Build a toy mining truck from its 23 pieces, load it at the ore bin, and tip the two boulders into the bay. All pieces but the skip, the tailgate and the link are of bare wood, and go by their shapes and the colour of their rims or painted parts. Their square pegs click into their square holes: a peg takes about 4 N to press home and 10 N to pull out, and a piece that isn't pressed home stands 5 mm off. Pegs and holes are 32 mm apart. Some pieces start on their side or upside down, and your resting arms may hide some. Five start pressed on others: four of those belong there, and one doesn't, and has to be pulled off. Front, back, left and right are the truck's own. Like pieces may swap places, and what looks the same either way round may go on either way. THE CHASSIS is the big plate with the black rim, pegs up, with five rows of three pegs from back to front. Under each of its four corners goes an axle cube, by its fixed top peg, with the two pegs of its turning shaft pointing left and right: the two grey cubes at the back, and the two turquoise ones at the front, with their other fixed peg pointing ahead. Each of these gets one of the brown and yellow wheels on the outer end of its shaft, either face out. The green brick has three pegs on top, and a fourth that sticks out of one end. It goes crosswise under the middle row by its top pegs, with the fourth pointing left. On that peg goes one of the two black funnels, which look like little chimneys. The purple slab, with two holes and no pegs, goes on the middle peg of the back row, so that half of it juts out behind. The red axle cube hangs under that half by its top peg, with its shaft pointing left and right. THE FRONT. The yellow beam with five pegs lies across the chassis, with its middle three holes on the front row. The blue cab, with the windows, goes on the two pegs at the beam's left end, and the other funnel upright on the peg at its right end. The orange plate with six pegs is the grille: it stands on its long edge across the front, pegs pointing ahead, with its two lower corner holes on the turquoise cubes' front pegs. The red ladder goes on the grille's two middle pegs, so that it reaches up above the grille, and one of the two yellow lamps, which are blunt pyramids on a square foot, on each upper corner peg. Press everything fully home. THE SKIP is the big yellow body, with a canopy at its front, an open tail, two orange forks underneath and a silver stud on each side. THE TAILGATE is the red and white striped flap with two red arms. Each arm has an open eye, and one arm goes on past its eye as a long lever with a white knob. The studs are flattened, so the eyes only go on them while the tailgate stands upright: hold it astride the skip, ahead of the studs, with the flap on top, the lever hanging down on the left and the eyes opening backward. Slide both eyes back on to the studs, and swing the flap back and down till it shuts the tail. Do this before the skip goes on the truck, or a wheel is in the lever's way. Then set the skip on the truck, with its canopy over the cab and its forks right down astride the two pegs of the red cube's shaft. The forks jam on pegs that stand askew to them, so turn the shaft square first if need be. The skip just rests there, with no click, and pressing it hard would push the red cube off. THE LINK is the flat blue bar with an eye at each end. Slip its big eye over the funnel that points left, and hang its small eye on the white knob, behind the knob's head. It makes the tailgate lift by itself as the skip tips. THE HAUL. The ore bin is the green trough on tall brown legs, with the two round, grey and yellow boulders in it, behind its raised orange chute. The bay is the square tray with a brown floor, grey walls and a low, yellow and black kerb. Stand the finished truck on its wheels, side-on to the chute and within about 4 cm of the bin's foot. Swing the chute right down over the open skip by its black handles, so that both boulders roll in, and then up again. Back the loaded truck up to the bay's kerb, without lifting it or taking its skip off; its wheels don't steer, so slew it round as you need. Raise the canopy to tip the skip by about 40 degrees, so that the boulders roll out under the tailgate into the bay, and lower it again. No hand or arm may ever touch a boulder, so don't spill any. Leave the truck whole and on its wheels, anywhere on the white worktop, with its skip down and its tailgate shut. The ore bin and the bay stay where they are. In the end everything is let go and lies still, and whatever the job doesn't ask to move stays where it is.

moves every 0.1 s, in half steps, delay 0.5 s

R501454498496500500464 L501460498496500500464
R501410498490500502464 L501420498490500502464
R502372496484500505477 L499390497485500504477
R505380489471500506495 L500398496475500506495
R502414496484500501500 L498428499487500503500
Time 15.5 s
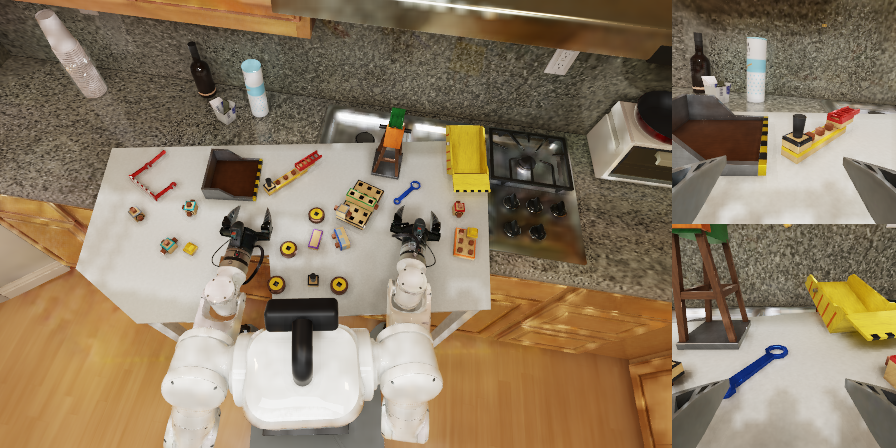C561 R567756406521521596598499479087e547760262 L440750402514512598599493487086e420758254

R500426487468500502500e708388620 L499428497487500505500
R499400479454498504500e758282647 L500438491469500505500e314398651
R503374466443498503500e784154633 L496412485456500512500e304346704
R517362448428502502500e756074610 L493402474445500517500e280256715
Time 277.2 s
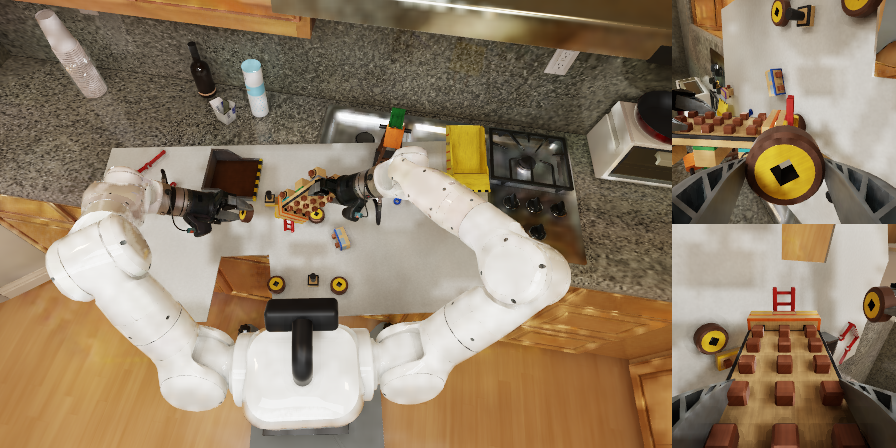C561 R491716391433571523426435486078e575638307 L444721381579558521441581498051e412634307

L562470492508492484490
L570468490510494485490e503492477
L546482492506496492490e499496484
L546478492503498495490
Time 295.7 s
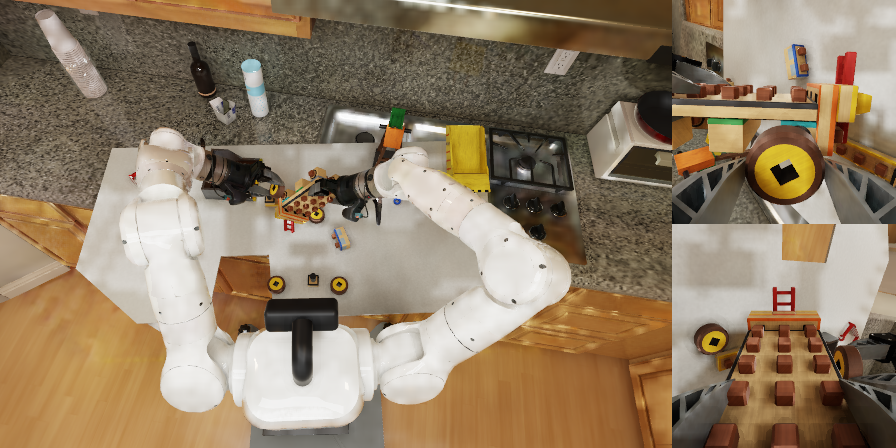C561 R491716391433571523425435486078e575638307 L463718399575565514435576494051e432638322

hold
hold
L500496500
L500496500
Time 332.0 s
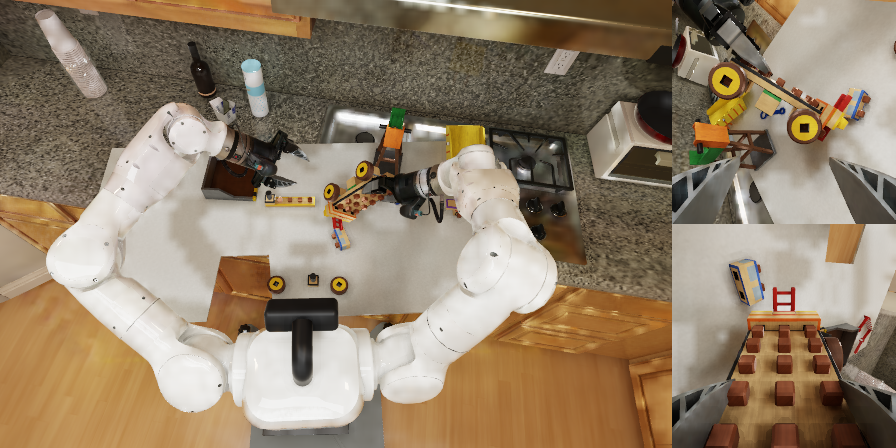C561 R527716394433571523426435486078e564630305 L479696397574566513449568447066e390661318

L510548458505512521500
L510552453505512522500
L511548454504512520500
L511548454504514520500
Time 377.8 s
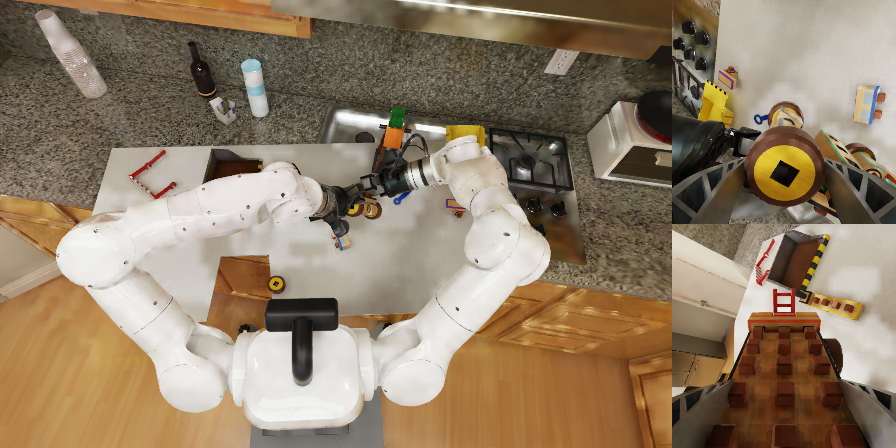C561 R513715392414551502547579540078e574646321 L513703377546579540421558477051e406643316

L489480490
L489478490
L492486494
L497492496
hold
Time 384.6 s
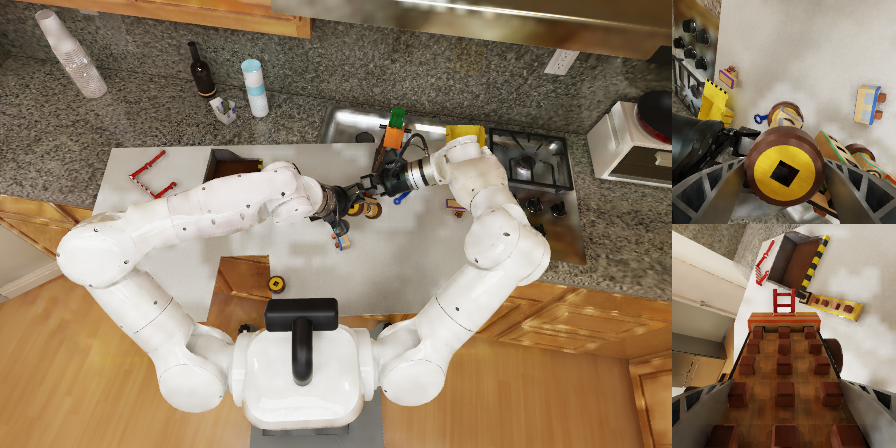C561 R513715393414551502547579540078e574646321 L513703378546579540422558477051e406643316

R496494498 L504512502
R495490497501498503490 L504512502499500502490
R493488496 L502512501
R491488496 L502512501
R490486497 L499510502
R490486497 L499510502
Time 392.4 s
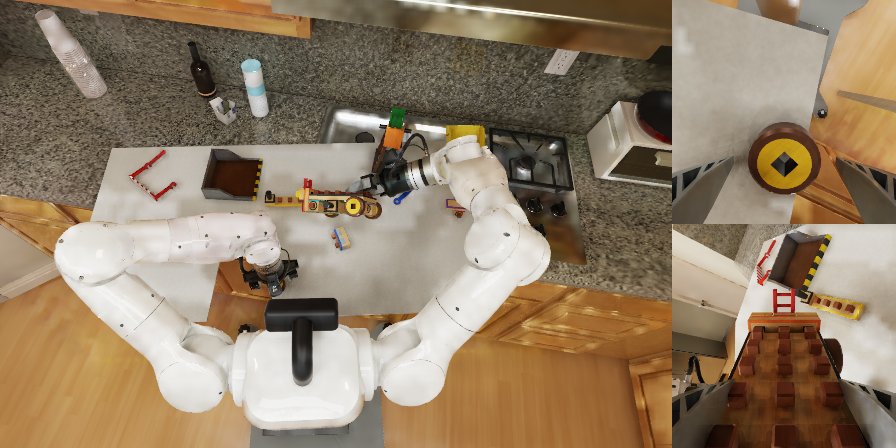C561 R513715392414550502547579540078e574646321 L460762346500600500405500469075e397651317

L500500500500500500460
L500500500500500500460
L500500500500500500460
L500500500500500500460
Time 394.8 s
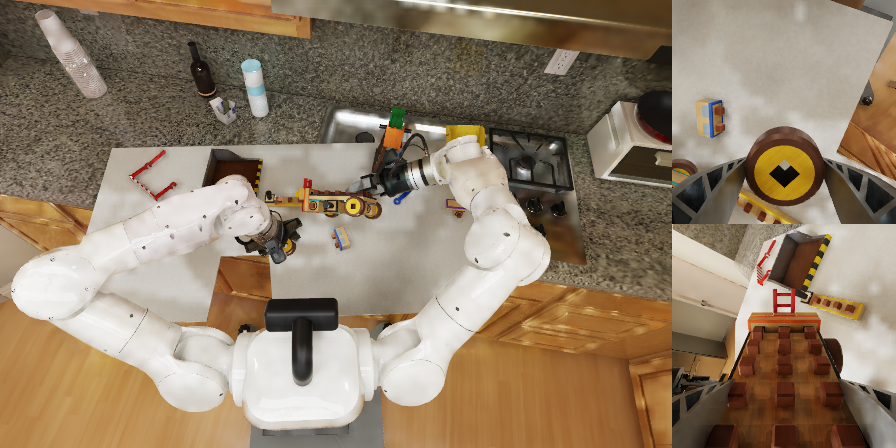C561 R513715392414550502547579540078e574646321 L471726362522596519413528459051e389648303

L510504516504496491490
L507504512504498493490
L506504510502498492490
L507504512502498492490
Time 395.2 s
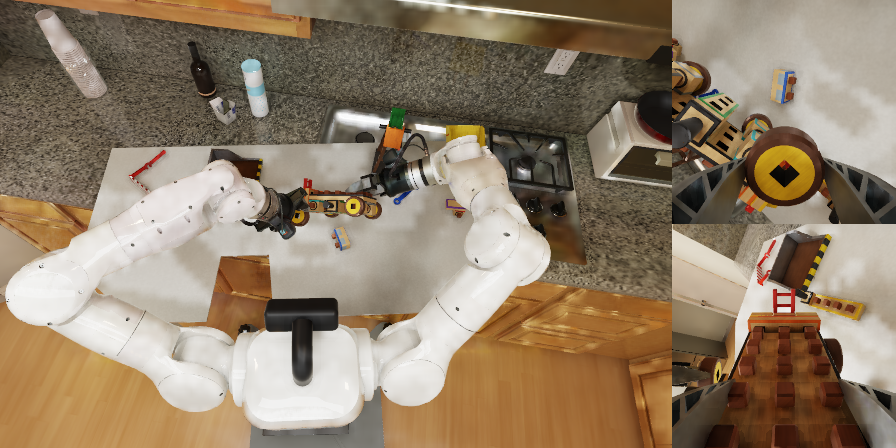C561 R513715392414550502547579540078e574646321 L479711375538586534425550457051e388649302

L507504512504498493490
L505502507
hold
hold
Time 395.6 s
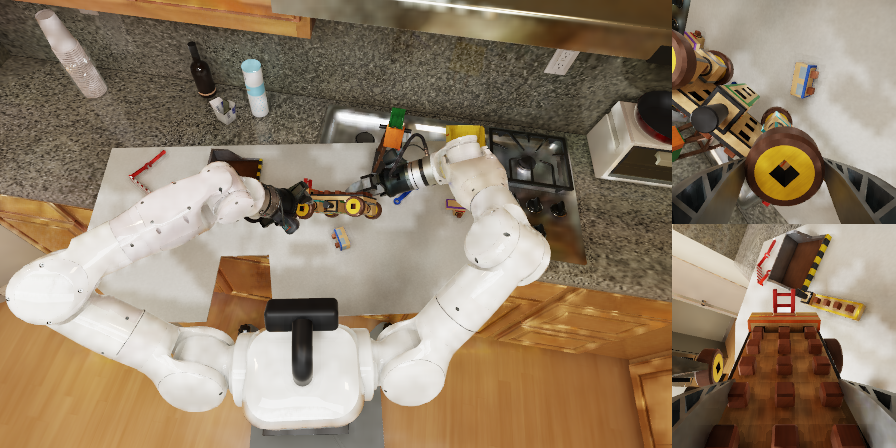C561 R513715392414550502547579540078e574646321 L482711379543582538430557457051e387651302

hold
hold
L499504506
L502508510501498498490
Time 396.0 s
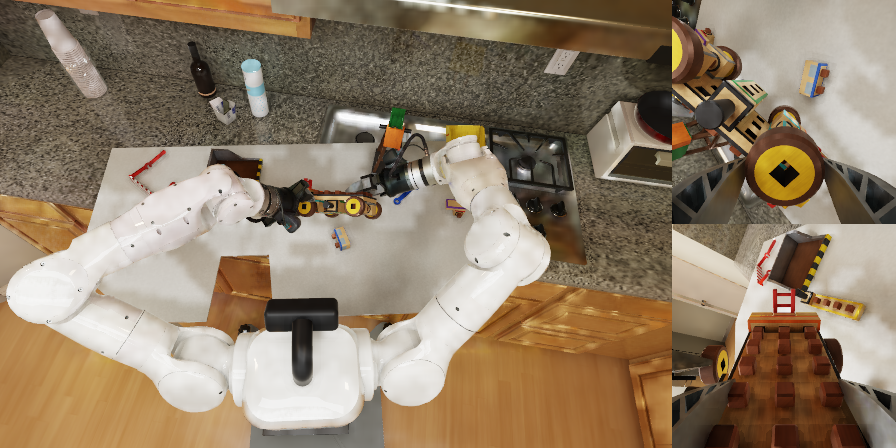C561 R513715392414550502547579540078e574646321 L483711381546579540433560457051e386652303

L501510512
L501510512
L503510513498500499490
L504506511
L501504507
hold
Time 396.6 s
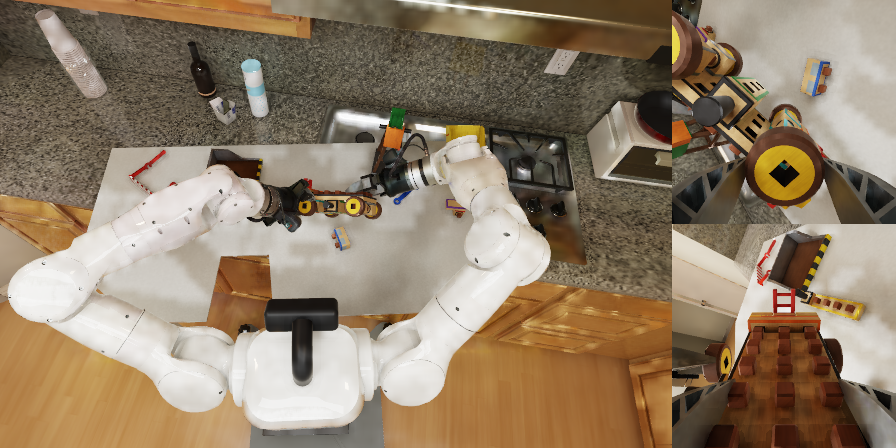C561 R513715392414550502547579540078e574646321 L483712382546579540434561457051e386652303

hold
hold
hold
hold
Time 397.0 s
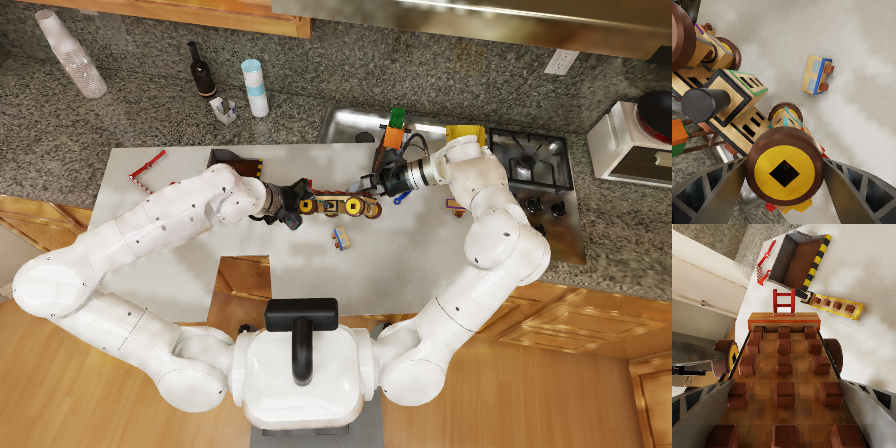C561 R513715392414550502547579540078e574646321 L484714384547579540434561457051e387652305

L502502501
hold
L500502500
L500502500
L500504500
L502502501
hold
L502502501
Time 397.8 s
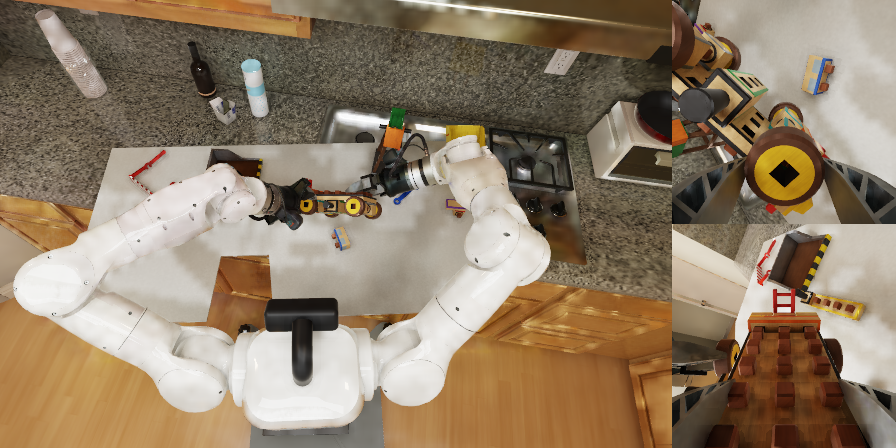C561 R513715392414550502547579540078e574646321 L484715384547579540434561457051e387652305

hold
L500502500
L498504499
L500504500
L501502498
L504504502
L506506505
L504504504
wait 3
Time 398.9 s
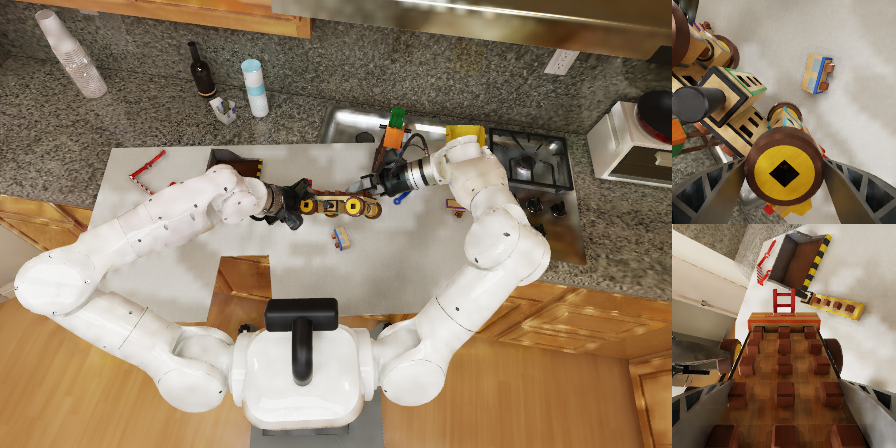C561 R513715392414550502547579540078e574646321 L484715385547579540434561457051e387652306

R498498499 L501504503
R496496498 L503508504
R495492497501500503490 L504510502
R490488497 L504510502
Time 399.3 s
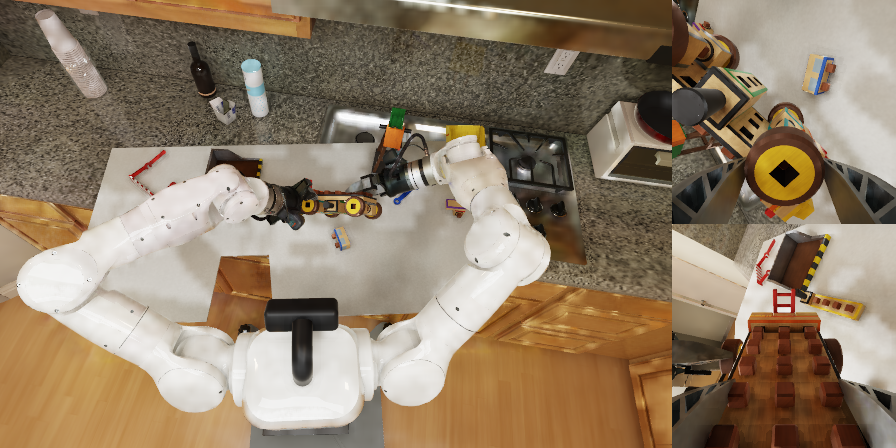C561 R513715392414550502547579540078e574646321 L485716385547579540434561457051e388652307

R488484496499498506490 L504510502
R487482494499496506490 L502512501
R487484494499498506490 L501510498
R485482495499498506490 L498508499
R488488496500498504490 L498506499
R493492496 L500502500
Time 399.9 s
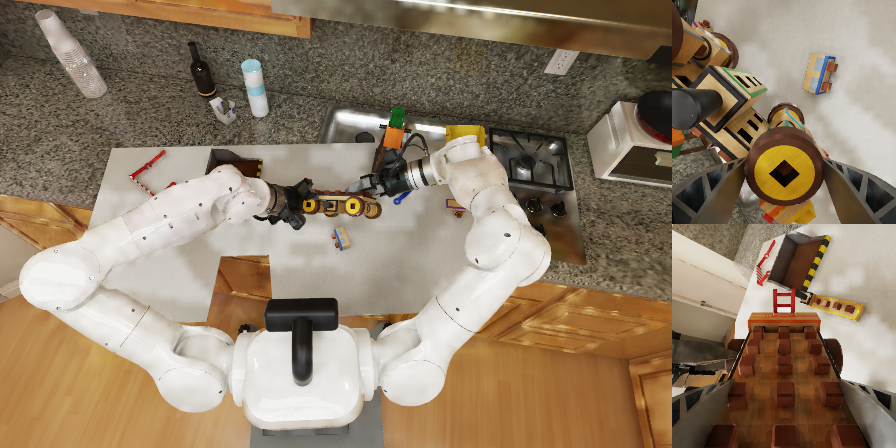C561 R513715392414551502547579540078e574646321 L485717386547579540434561457051e388652307

R495494497501500503490 L499502502
R496498498500500500490 L499500502
R498500499 L499496502
Re507504499
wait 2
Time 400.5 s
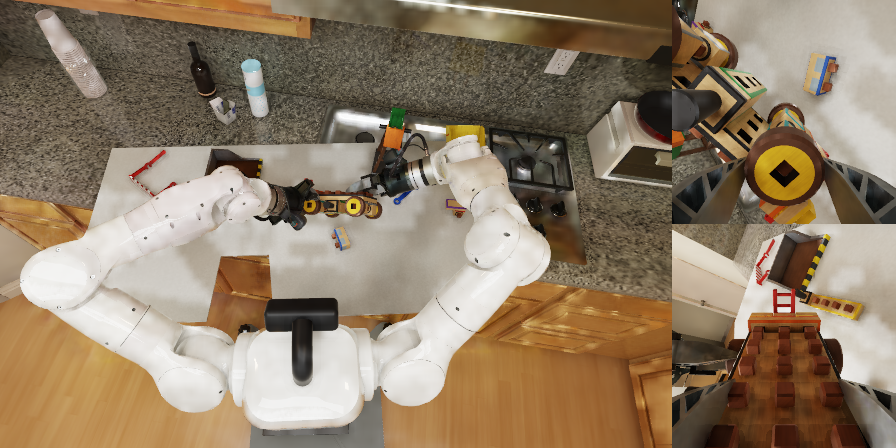C561 R514715393414551502547579540078e574646321 L486717386547579540434562457051e388652308

hold
hold
L500500500501500498517
L500500500501498498517
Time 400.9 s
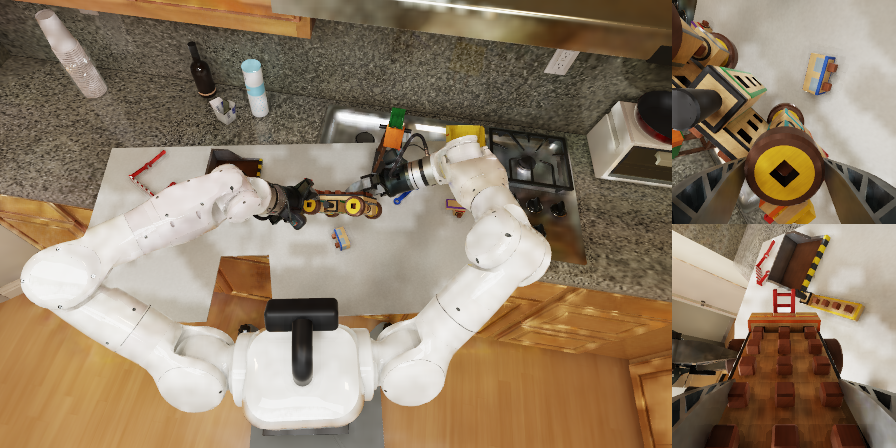C561 R513715393414550502547579540078e575647321 L486717386547579540434561457051e389652308

L500498500501500498514
R502504501
R502504501
hold
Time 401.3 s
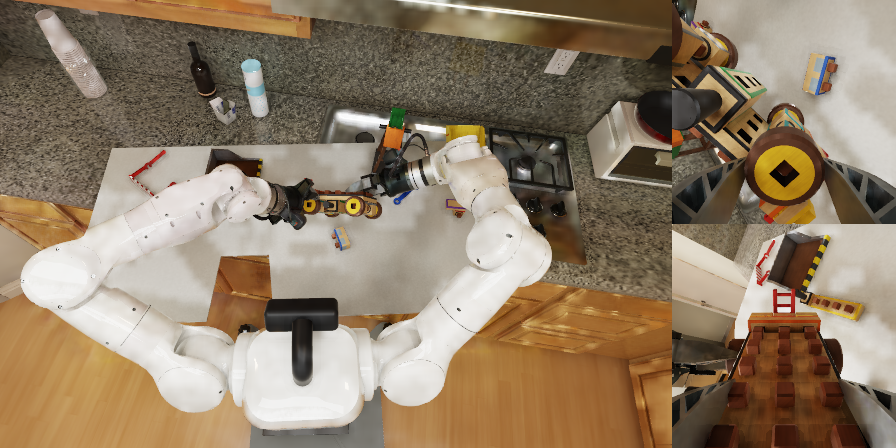C561 R513715393414550502547579540078e575647321 L486717386547579540434561457052e389652308

hold
R509510504512504499490 L484478488
R516520508525508499490 L470454474
R515516505524508501490 L474448476
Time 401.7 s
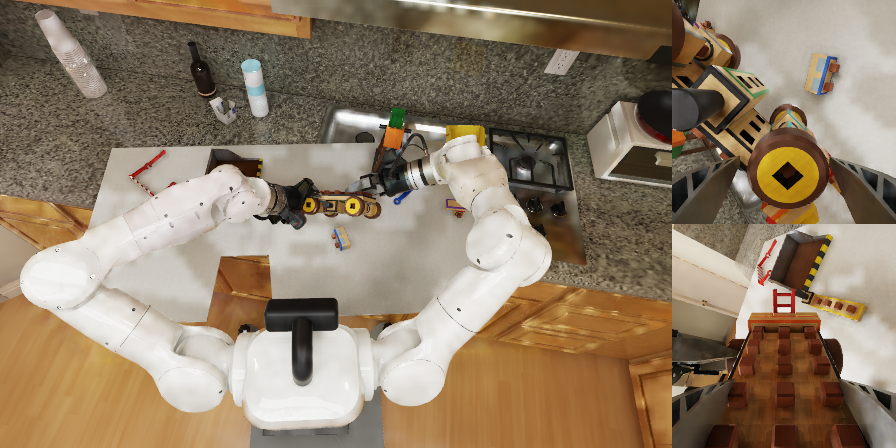C561 R513715392413550501546579540078e575647321 L486717386547578540434562457066e388652307

R515520505527508500490 L459476489500498513500
R523528511534512499490 L439500497496494527500
R526534511536512500490 L430508506495492529500
R523534507534510499490 L428512509495494529500
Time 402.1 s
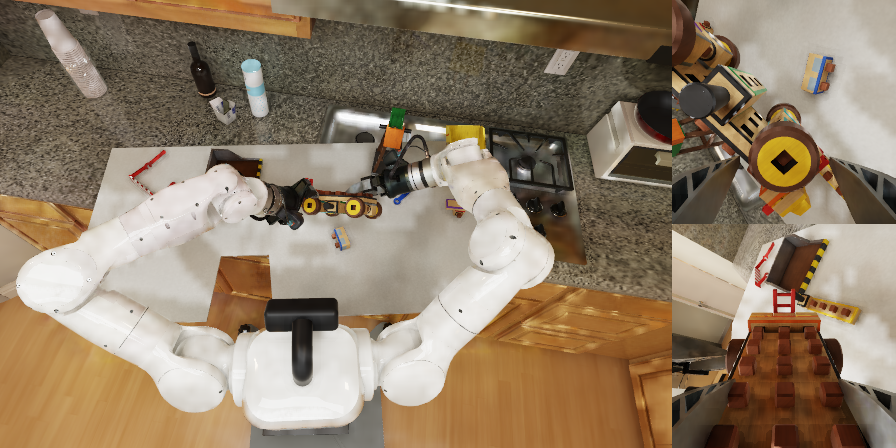C561 R514717393414551506548576544078e577647319 L483715385547579540434561456066e387653306

R514520503521508497490 L452510507497496519500
R515520505522508495490 L453508506497496519500
R522524511529510494490 L437512505495494524500
R520524505520508496490 L453508506496496518500
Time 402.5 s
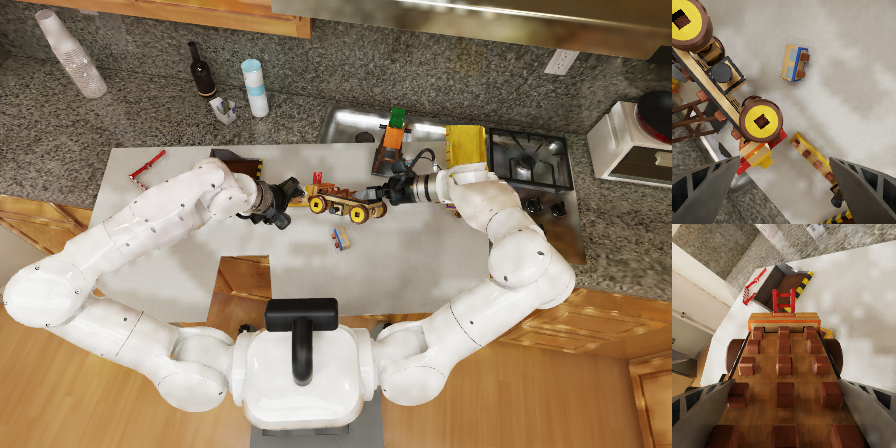C561 R518721395415548521551566555078e583648312 L475711382539583539430554454066e386652301

R517524506522508495490 L453508506495496520500
R522526513533512492490 L439512506493494528500
R517522506521510495490 L460506505496496518500
R513520504521508495490 L487500503
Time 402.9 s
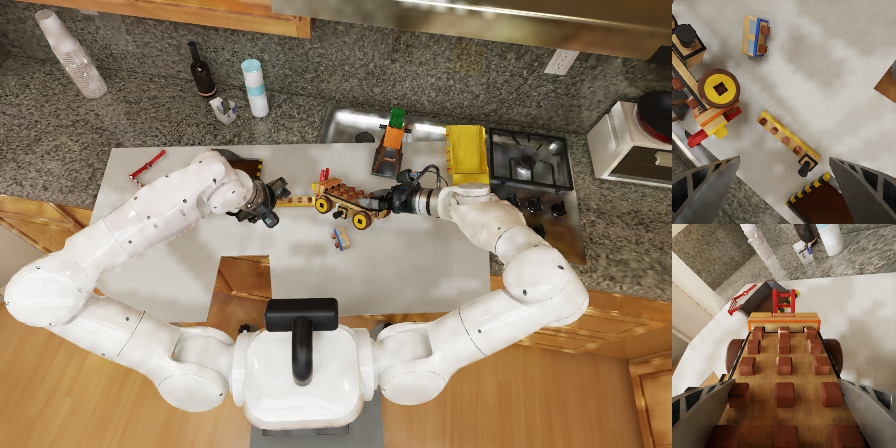C561 R523728397419544538557551564078e590651305 L461714383520591537423538449066e388649301

R522524513529512490490
R517522506519510494490 Le509486491
R512516504516508495490 Le510484489
R516516508520508492490
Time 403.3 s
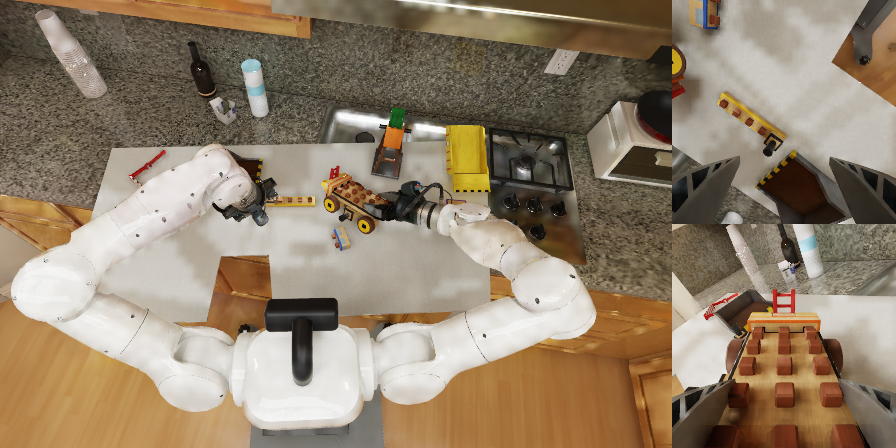C561 R528734399424540551564537567078e594654302 L450717384505594534420524445066e391646302

R517522506518510491490
R510514503513506495490
R508510502511506496490
R509512504512506495490
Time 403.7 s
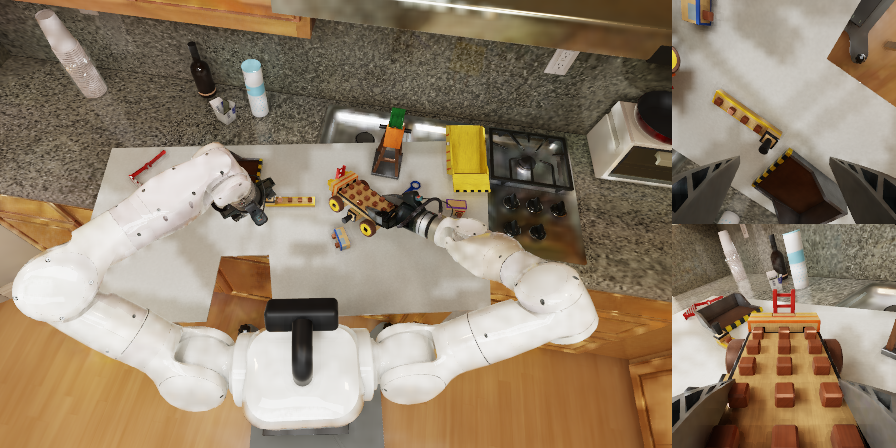C561 R531738401429535561570523568078e595656301 L449717384504594533420523445066e392645302

R507512504512506493490
R507510504512506493490 Le509488491
R507508504512506495490 Le509488491
R506508501509504495490
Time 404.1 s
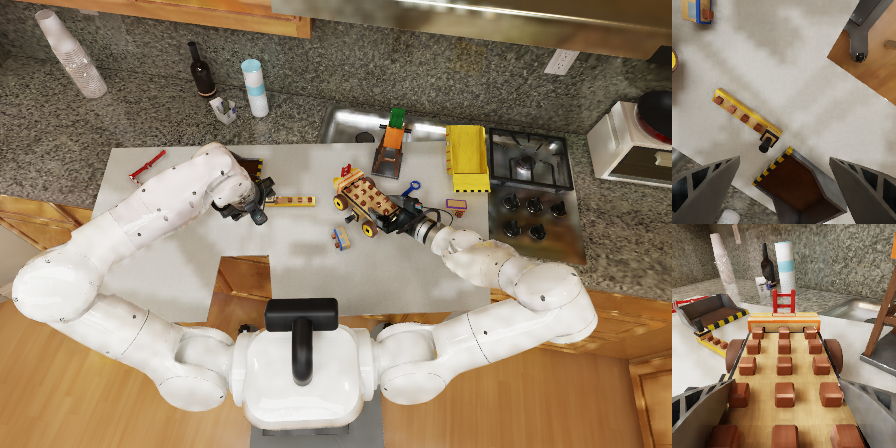C561 R534741402434531569574512566078e596657301 L449717384504594534420523445066e393644301

R503502499
Re507508495
R501496503e505508494
R500494504
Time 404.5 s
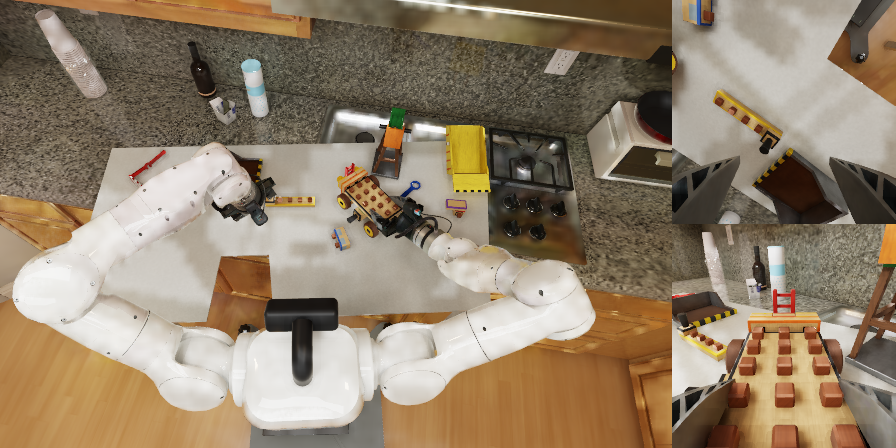C561 R536743403439528574578503563078e596658303 L450717384504594533420523445066e393643301

R501494503
R501496503
hold
hold
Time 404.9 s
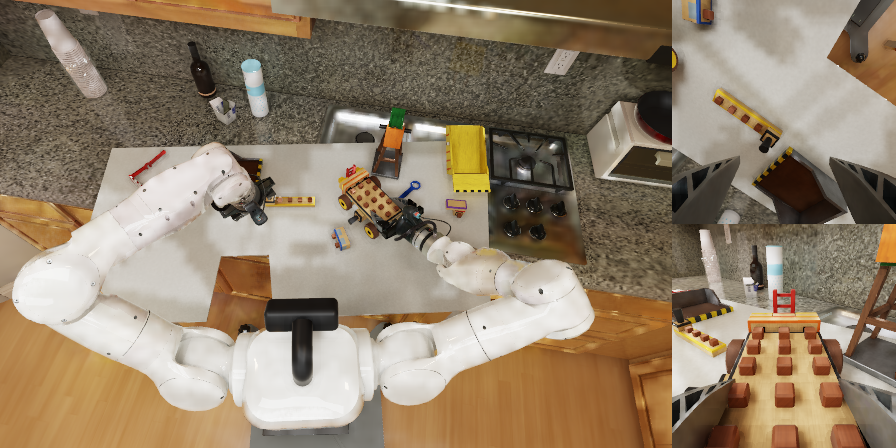C561 R536745403440527575578501562078e596659303 L449717384504594534420523445066e394643300

R499508502
R499516502
R502520501
R501518503
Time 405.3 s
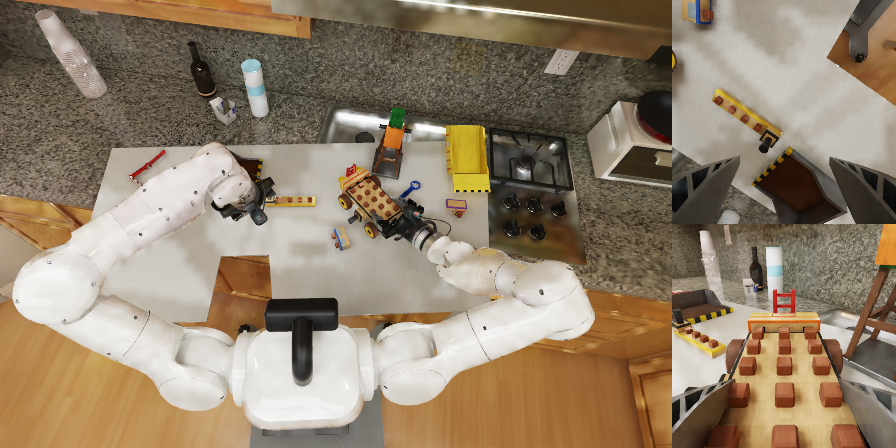C561 R536744403440527576578500562078e597660303 L449717384504594534420523445066e394642300

R501516503e513522497
R500512500e512520493
R502512501
R499514502
R500510500
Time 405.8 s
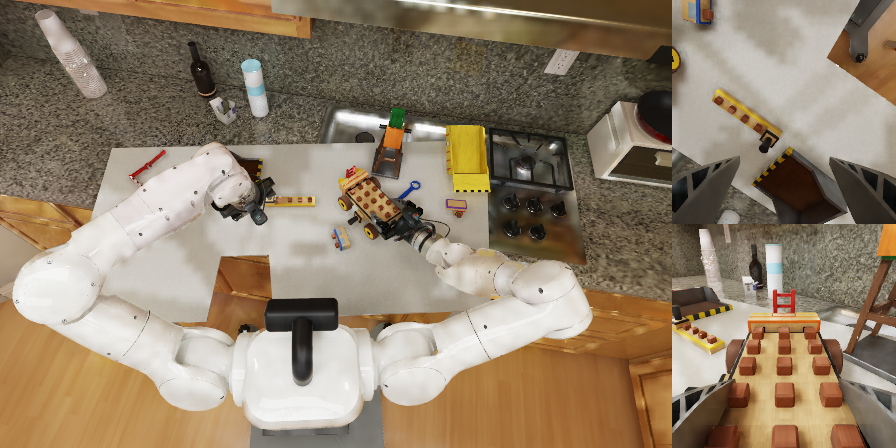C561 R536747403440527576579500562078e597662304 L449717384504594534420523445066e394642300

R500504500500500500514
R501502498500500500510
R501502498500500500509
R502508496
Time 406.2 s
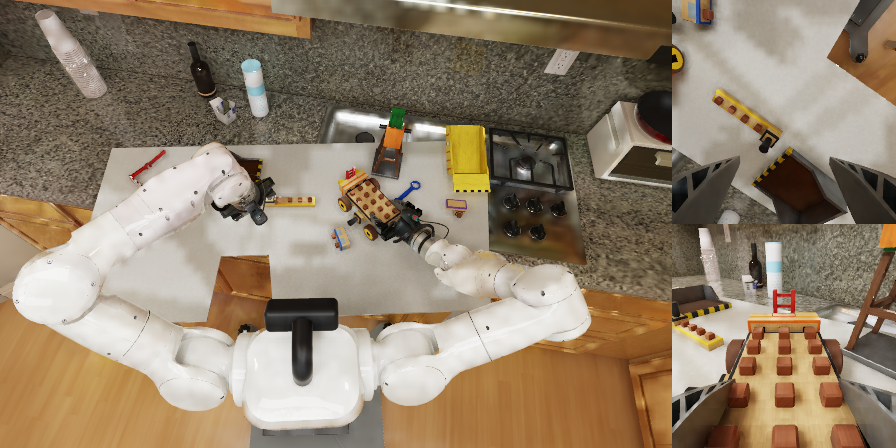C561 R536749403440526576578500562078e599665304 L449717384504594534420523445066e394642300

R502508496
R502508496
R502508496
R501504498
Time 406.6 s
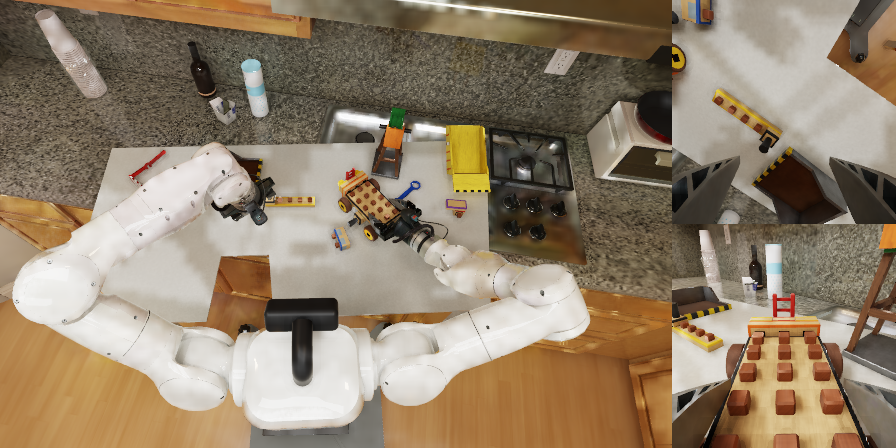C561 R536749404440525576578500562085e599666304 L449717384504594534420523445066e394642300

hold
hold
hold
hold
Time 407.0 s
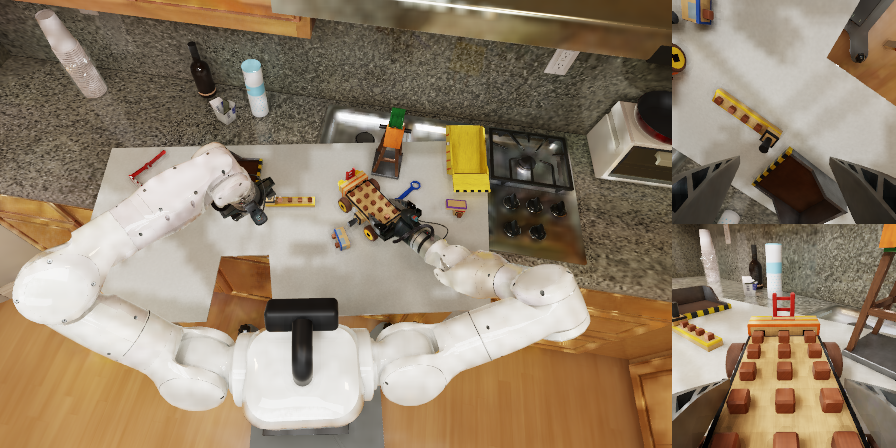C561 R536749404440525576578500562086e599666304 L449717384504594534420523445066e394642300

R518494478
R536486455
R542476447
R525482468
R527488482496500489500e491468469
R537486483493500479500e477448466
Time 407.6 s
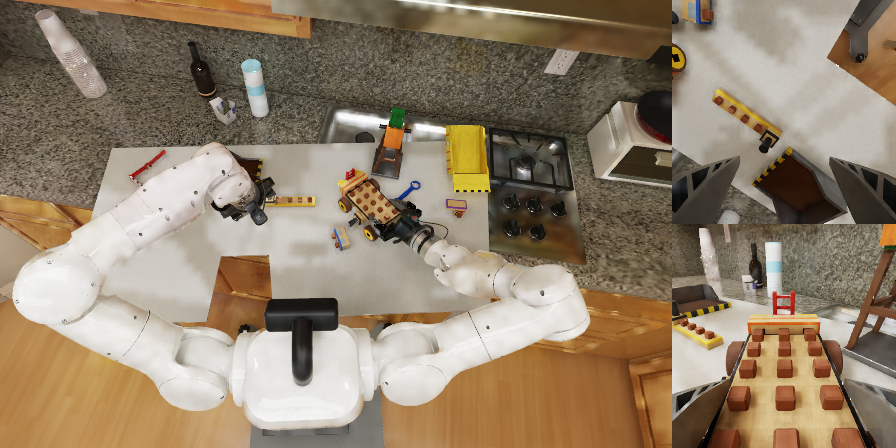C561 R537750403440526576579500562086e599665304 L449717384504594534420523445066e394642300

R544486497491498469471
R539494511488498465471
R538494519491496464482
R539492521491494464500
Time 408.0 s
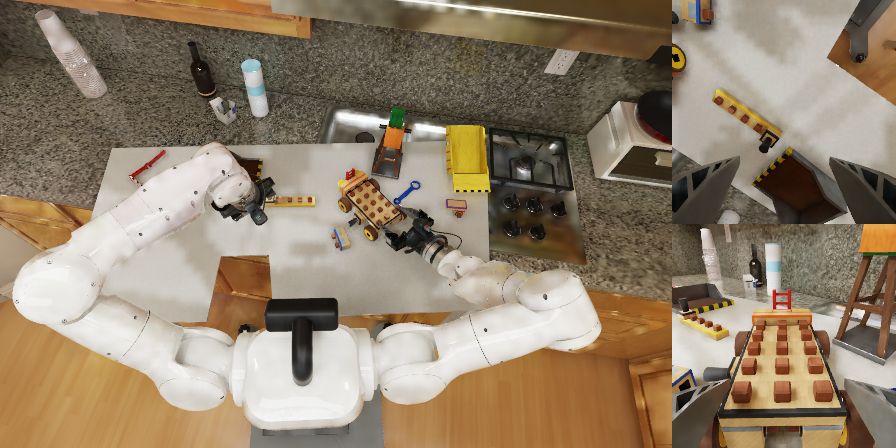C561 R544748395441528576579499562086e597658298 L449717384504594534420523445066e394642300

R541492520488492465500
R543492521488492465500
R545496522488492465500
R543496521485492466500
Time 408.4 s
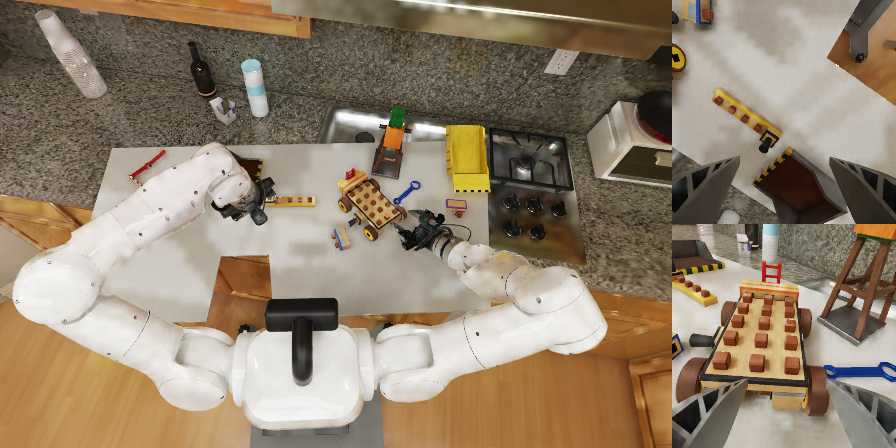C561 R553747394449547572577487563059e590647296 L449717384504594534420523445066e394642300

R543496521485490468500
R543494521485490468500
R545496522483488467500
R545496522483486467500
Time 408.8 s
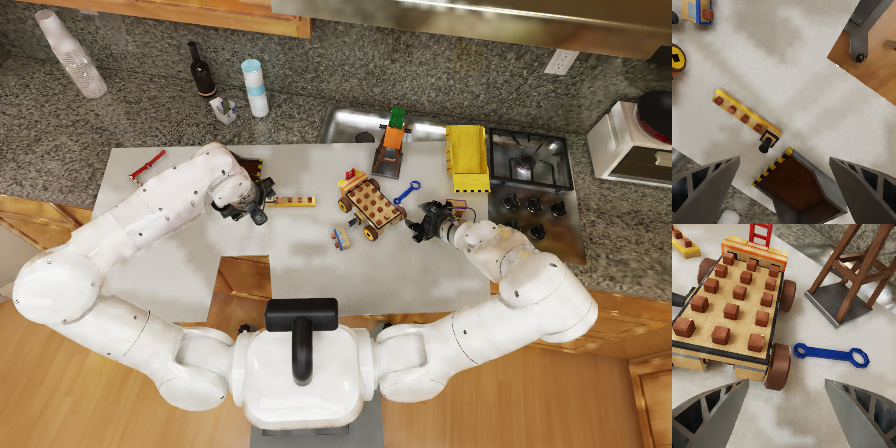C561 R562747398460565565568474568058e581639298 L449717384504594534420523445066e394642300

R547496523482486469500
R545494522482488469500
R544494524481486471500
R544496524480486472500
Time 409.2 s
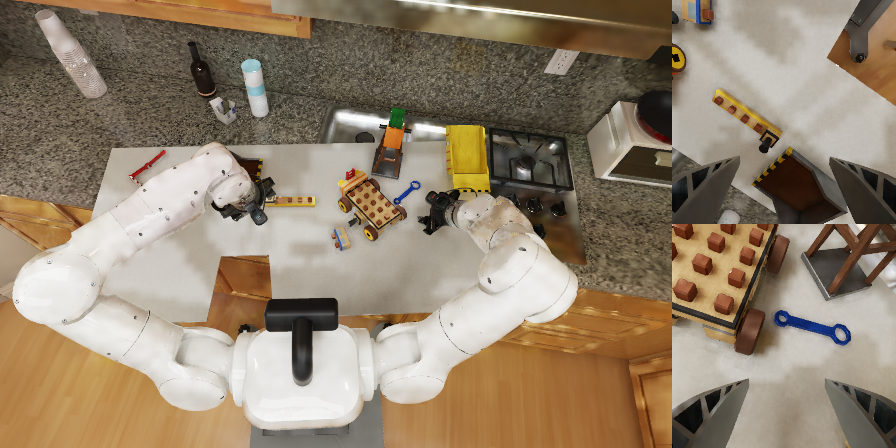C561 R571747401473580553557469576058e573635305 L449717384504594534420523445066e394642300

R547496523480486472500
R544494524480484472500
R544494524477484473500
R540494522477486475500
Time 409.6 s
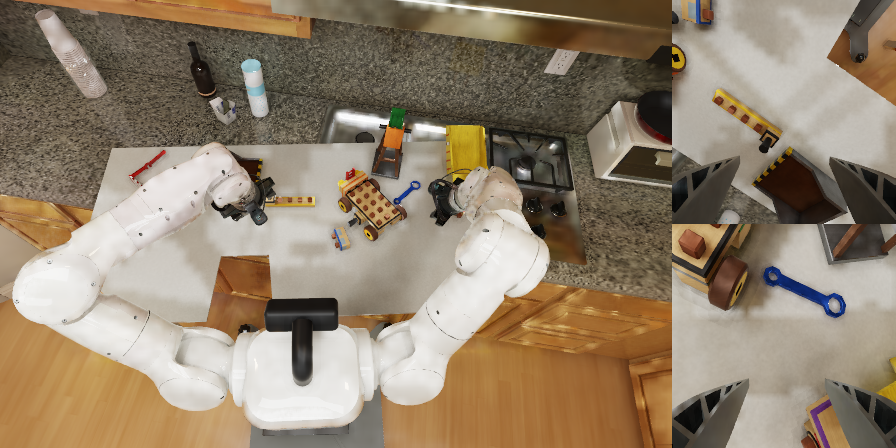C561 R581747404488591539542469585058e565636314 L449717384504594534420523445066e394642300

R522494518487490485500
R519496516490490488500
R522496511487490487500
R520498514487490487500
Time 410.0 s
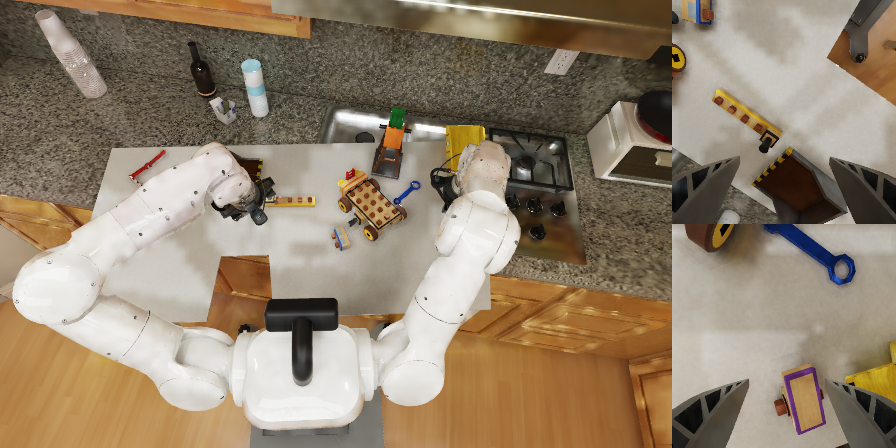C561 R590747407503597523527477593058e559640325 L449717384504594534420523445066e394642300

R513496513491494491500
R511498510490494493500
R512496508490492493500
R511498510491492491500
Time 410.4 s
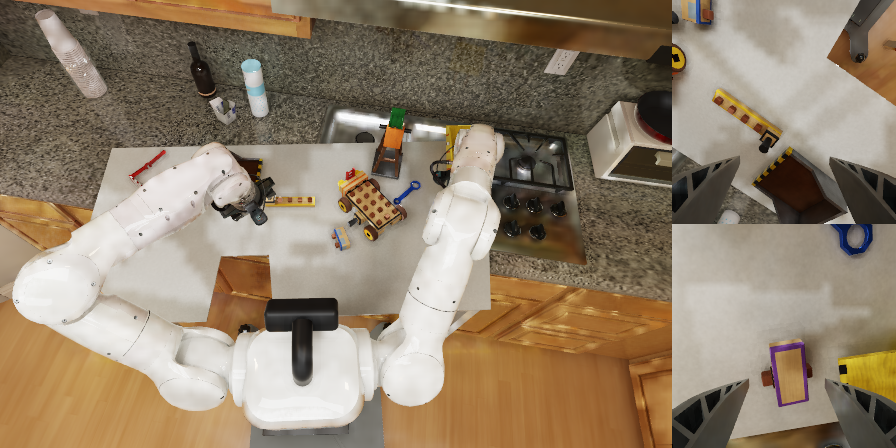C561 R597746409514598512518486597058e556647333 L449717384504594534420523445066e394642300

R511498510489494490500
R511498510488494492500
R506498510494496495500
R501496507
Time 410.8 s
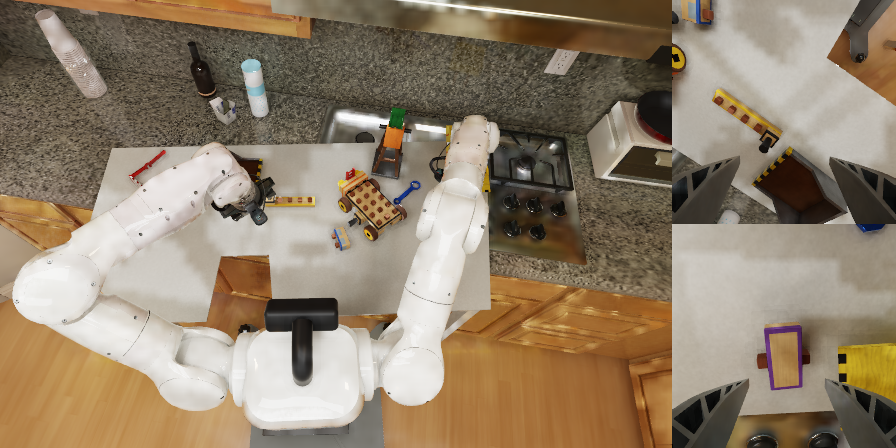C561 R600746411520598505513493599058e555653338 L449717384504594534420523445066e394642300

hold
hold
hold
hold
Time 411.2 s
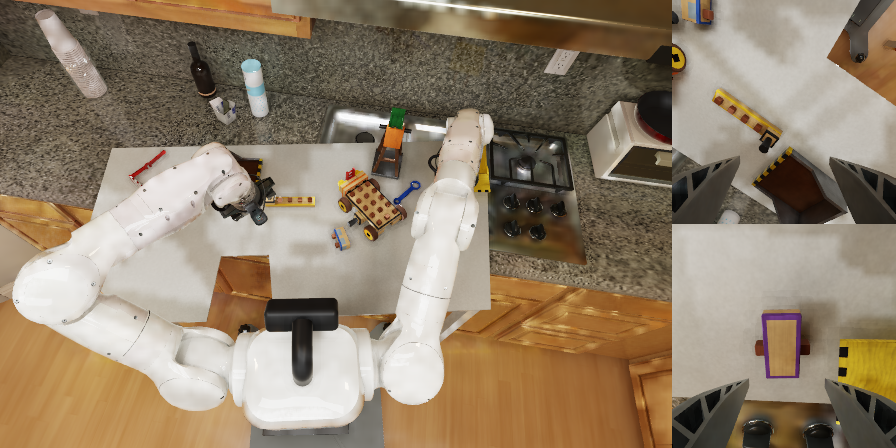C561 R603746412526597498509500600058e554659342 L449717384504594534420523445066e394642300

R501506494501498503500
R506514487
R511526487
R511532492
R509530495
R509526495
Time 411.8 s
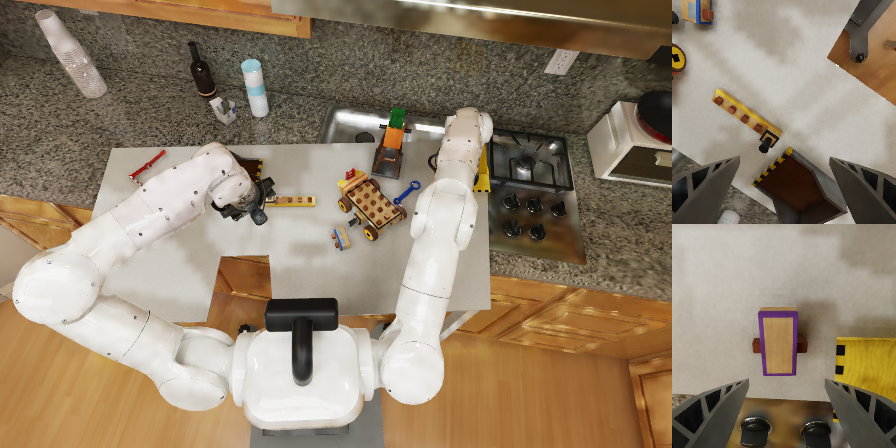C561 R603746412526597498508500600058e554660343 L449717384504594534420523445066e394642300

R509522495
R508520497
R506518496
R506516496
